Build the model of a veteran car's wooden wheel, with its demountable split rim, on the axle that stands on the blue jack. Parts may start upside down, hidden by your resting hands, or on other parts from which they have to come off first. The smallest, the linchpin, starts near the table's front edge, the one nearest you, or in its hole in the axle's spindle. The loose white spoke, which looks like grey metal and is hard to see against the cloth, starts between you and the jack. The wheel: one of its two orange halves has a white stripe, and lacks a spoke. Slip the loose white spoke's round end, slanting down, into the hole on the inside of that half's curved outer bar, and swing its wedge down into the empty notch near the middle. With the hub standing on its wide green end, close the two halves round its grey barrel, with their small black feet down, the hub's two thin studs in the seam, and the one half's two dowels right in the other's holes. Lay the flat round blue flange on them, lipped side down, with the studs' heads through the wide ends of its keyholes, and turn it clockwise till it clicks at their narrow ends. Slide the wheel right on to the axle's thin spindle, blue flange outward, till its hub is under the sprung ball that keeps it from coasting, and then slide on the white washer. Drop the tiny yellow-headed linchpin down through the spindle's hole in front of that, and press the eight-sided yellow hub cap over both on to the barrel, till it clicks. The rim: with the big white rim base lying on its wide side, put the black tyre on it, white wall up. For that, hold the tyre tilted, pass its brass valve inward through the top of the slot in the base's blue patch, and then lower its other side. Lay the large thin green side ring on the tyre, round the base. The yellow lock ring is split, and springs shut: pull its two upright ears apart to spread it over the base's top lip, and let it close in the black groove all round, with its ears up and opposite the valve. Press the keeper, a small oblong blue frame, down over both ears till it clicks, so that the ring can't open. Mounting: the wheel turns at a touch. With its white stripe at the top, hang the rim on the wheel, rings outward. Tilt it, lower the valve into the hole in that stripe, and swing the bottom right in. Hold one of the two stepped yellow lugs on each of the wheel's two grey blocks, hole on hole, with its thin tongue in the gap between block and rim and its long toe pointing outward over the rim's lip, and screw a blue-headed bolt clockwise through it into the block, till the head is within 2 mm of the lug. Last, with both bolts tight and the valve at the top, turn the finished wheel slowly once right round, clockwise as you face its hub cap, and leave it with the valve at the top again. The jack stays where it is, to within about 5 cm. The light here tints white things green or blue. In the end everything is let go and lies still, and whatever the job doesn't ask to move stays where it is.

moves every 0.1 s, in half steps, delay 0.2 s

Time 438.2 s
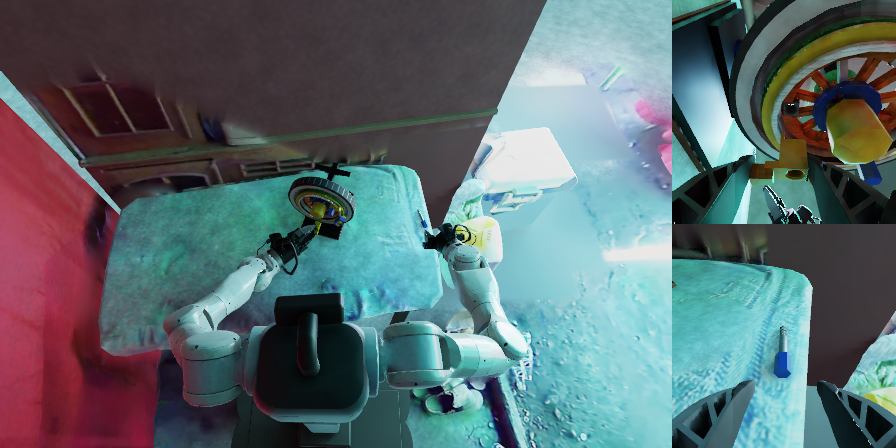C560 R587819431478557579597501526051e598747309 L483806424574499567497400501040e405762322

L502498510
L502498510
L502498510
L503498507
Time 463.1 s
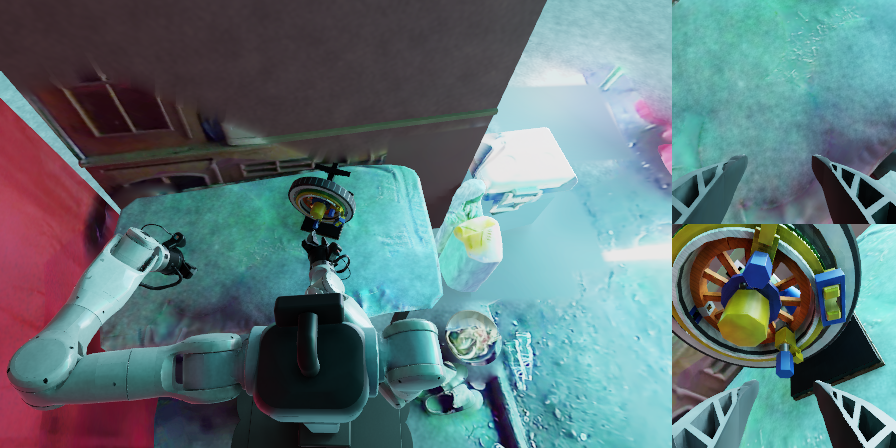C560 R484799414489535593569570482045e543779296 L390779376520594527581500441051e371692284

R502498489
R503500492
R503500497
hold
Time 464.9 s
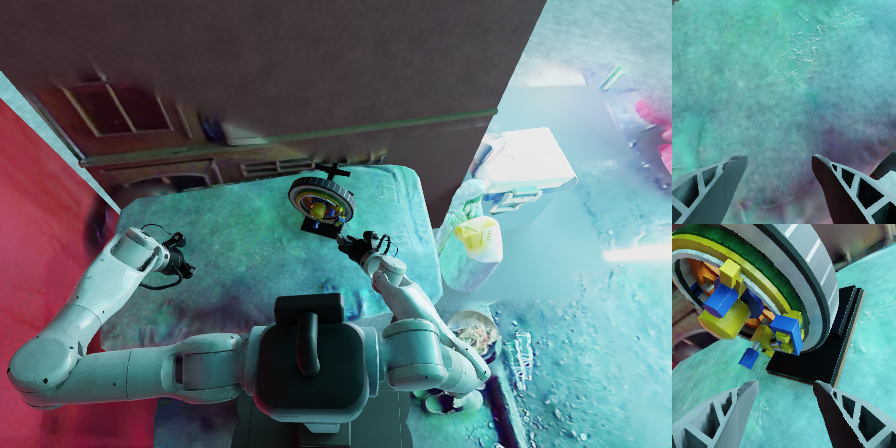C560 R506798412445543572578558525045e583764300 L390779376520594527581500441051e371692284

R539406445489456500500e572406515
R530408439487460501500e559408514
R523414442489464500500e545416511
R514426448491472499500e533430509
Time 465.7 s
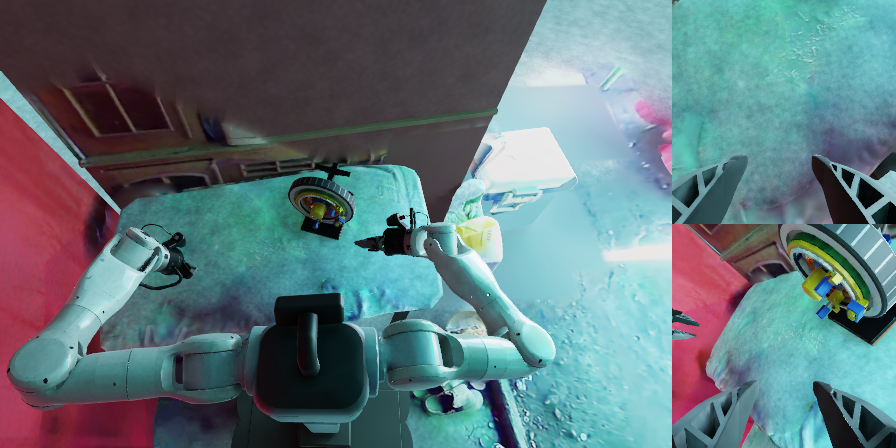C560 R517769391418551527557564551045e606733305 L390779376520594527581500441051e371692284

R500496500
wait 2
R505484474486506503500
R509472450472512504500
R514476463467514502500e521414488
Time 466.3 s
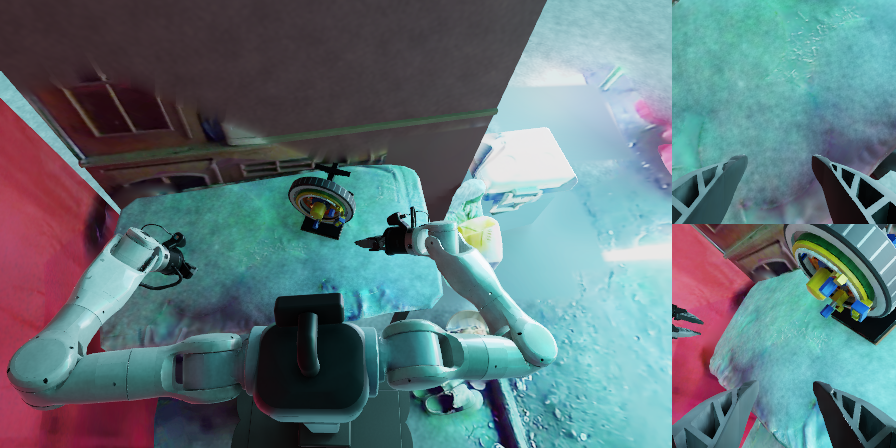C560 R518766389418551525556566550045e607730305 L390779376520594527581500441051e371692284

R516482481465514503500e511440500
R520490518467514502500
R518492549467514504500
R521506567471512498500e456344604
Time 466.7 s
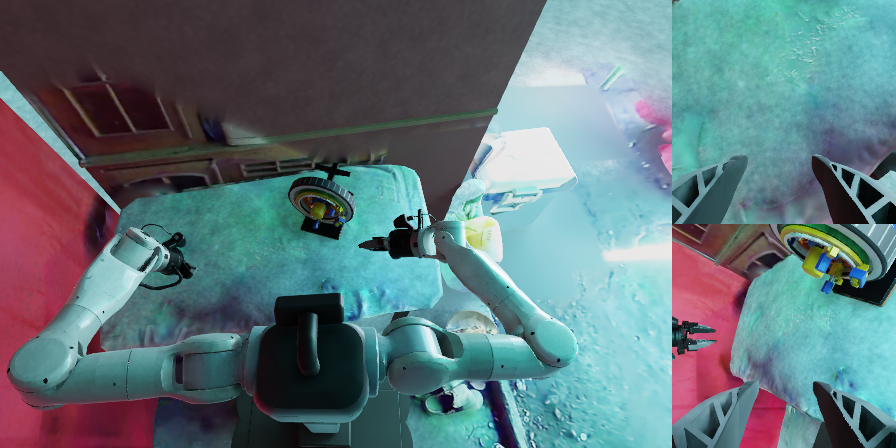C560 R520760383417553520556578526045e610714305 L390779376520594527581500441051e371692284

R514518570478510498500
R508514567481508501500
R506510545489506500500
R503508537493504498500
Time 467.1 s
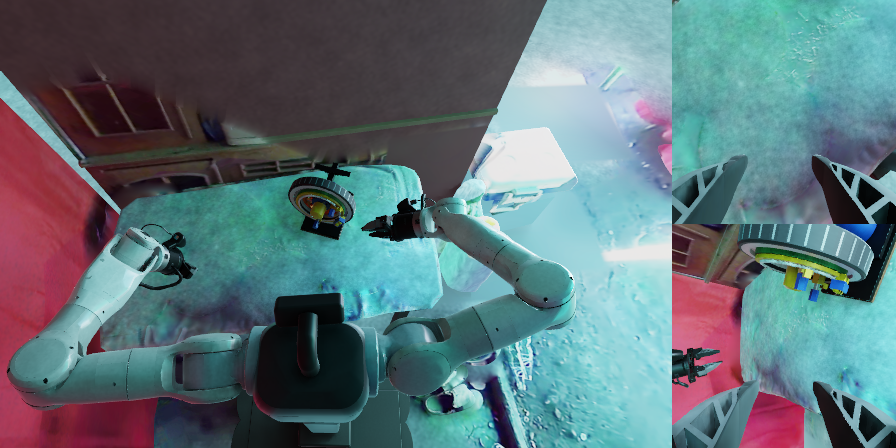C560 R522760396418554516556583506045e603688323 L390779376520594527581500441051e371692284

R500506539492504501500e468482544
R500504539494504500500
R504508528
R502506523496502500500
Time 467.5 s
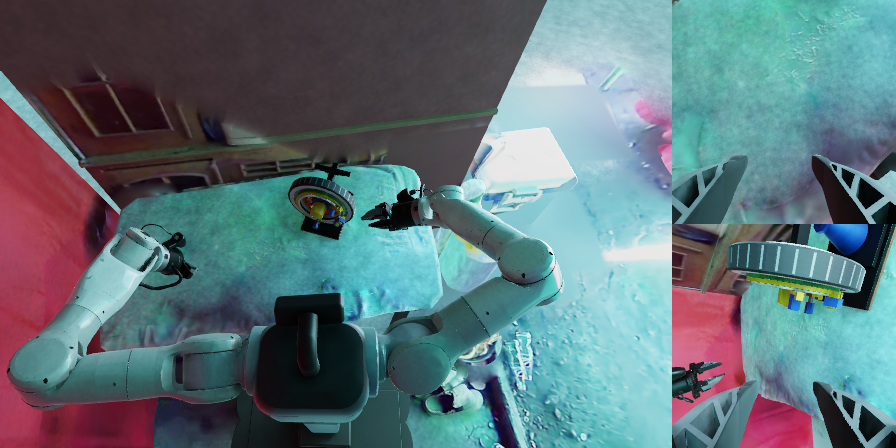C560 R522761404418555515556583499045e597684332 L390779376520594527581500441051e371692284

R501502519
R500502517
R499500515498502501500
R501500513
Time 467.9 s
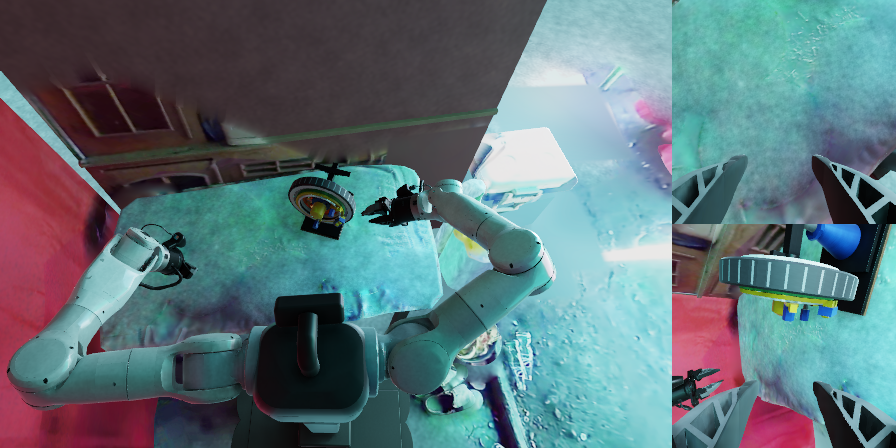C560 R522762409418556515556583496045e593683337 L390779376520594527581500441051e371692284

R501502513498500501500e483492517
R501502513496500501500e481490518
R504504509
R504502505
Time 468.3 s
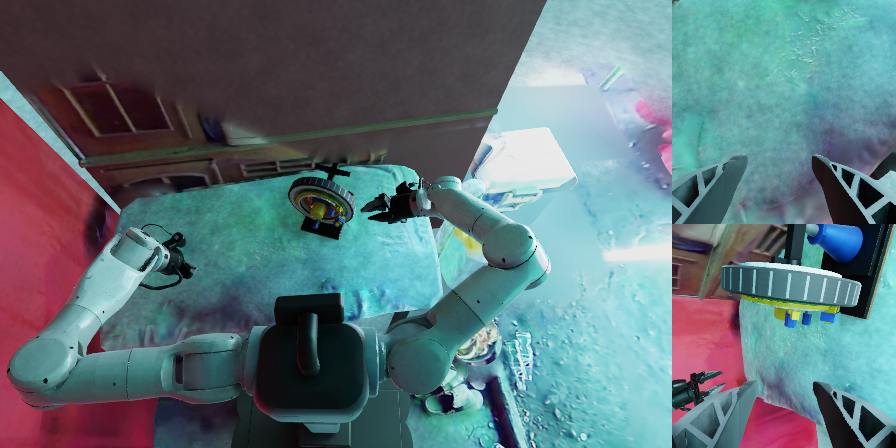C560 R522762411418555514555583495045e591683340 L390779376520594527581500441051e371692284

hold
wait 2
L503504503501502497500e500502500
L516514515506502493500e497514503
L533528530512502487500e493532509
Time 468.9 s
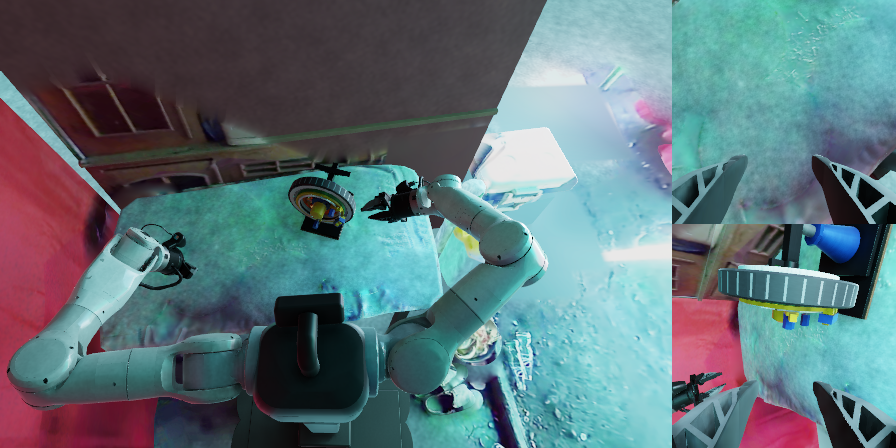C560 R522762412418556514555583494045e590683341 L390780376520594528581500441051e370693284

L550540543517504478500e490550514
L565548554522502473500e491564521
L580552564527500469500e494578524
L594552567529498463500e499588526
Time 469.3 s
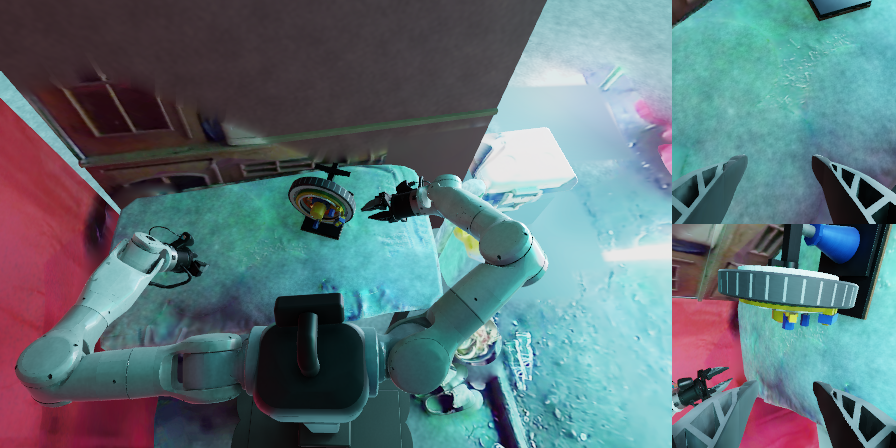C560 R522762412418556514555583494045e590683341 L399786384532587537579497439051e369701287

L605546574532494460500e508596531
L610542572531488458500e516604530
L618540562528482455500e527608531
L619532560527478453500e537608531
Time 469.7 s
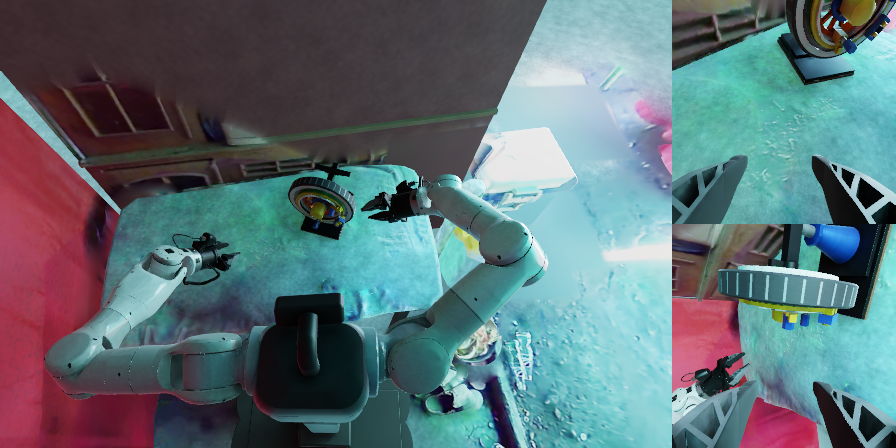C560 R522762412418556514555583494045e590683341 L420795399552564557579490439051e370720293

L618526552524474450500e548606531
L612522541520472452500e556600530
L606518531515470454500e564592527
L600514522509470456500e569584523
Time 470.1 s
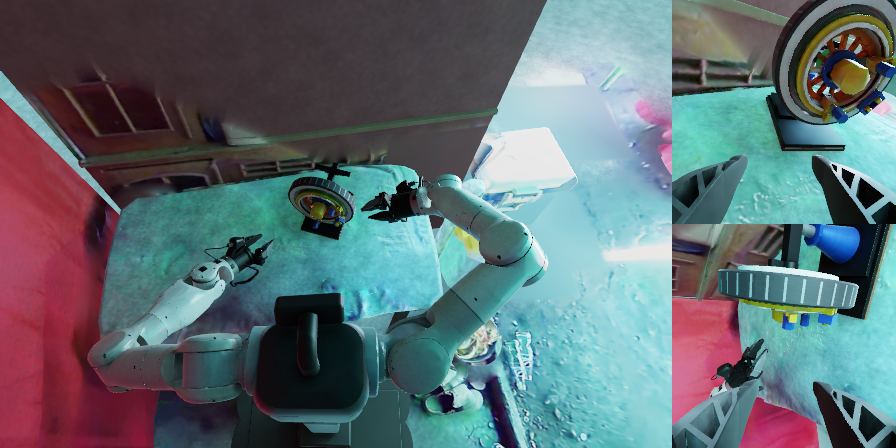C560 R522762412418556514555583494045e590683341 L445800412557530576582472450051e378743300

L592512512506470459500e572574520
L581512504502472461500e570564516
L571512497500474466500e567552513
L559510493498476471500e560542512
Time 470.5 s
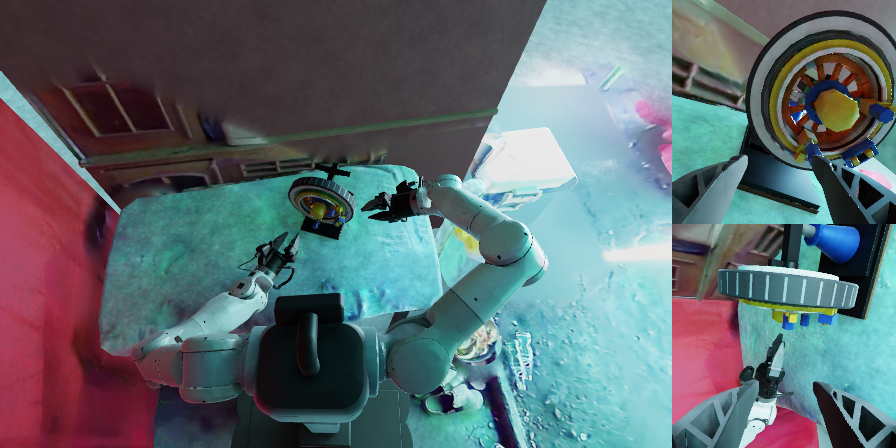C560 R522762412418556514555583494045e590683341 L464802417546509588580452463051e391759304

L550508490497482475500e550530507
L533508492498488484500e536522506
L518506496499494492500e522512502
L506504498e508504499
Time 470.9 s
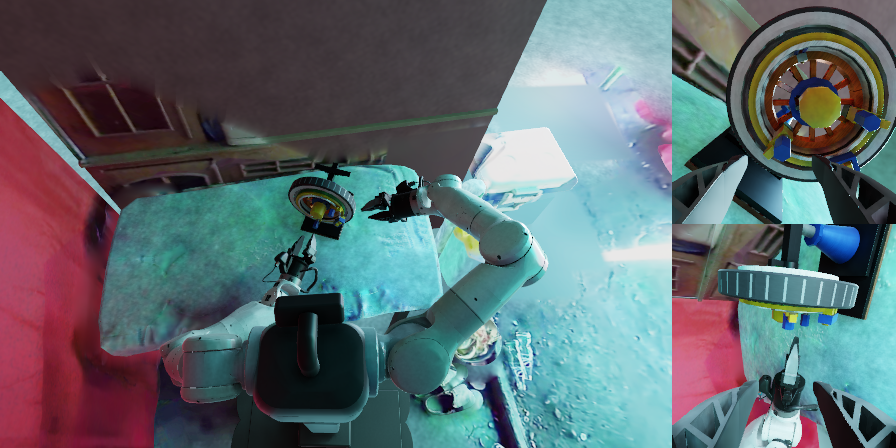C560 R522762412418556514555583494045e590683341 L478803415530500595571434477051e404768307

L499504498
hold
hold
hold
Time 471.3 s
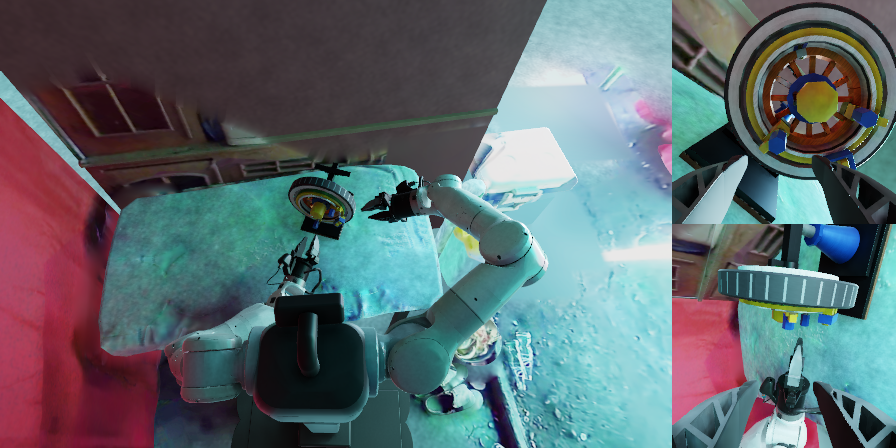C560 R522762412418556514555583494045e590683341 L480803415529499596570432478051e406769307

hold
L502502510500498500485
L503502518500500500485
L502498523500500500492
L501498521
L505498519
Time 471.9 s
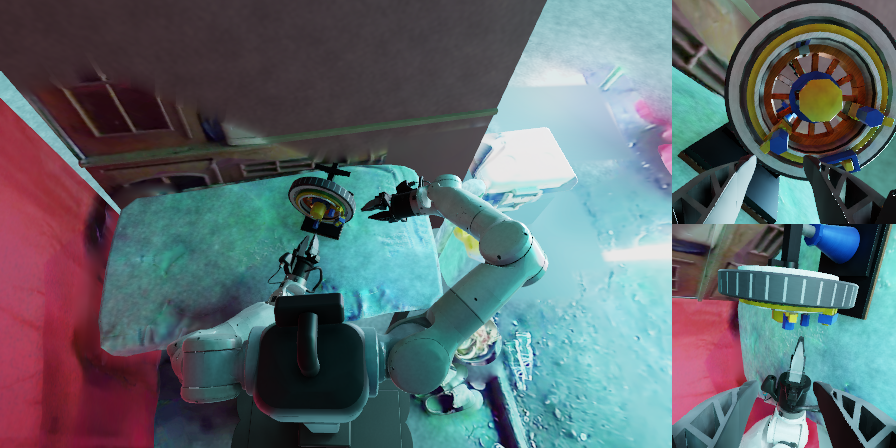C560 R522762412418556514555583494045e590683341 L480804416528500596570432479038e408770308

L503500518
L502498510
L502498510502500499494e509506496
L502498512502502499494e512506498
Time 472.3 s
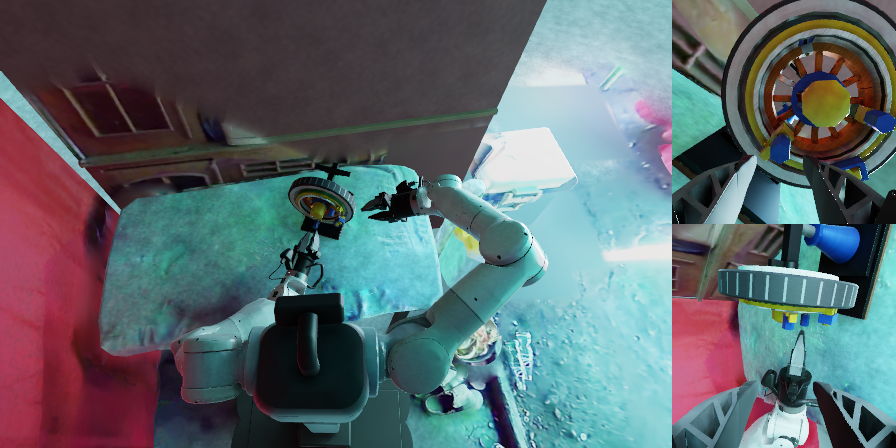C560 R522762412418556514555583494045e590683341 L481804420528500596570432479037e410770310

L502502510
L502502510
L504500509
L502498510
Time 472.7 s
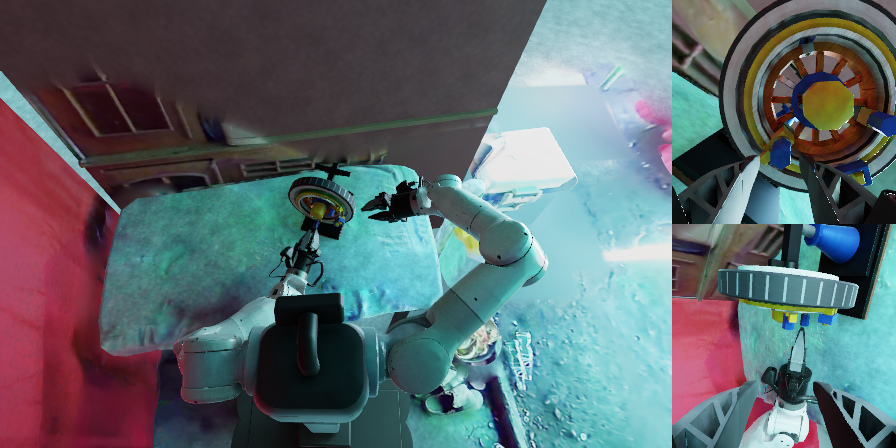C560 R522762412418556514555583494045e590683341 L481804422529499596570432478032e411771310

L502498510
L504496509
L502498510
L502498510
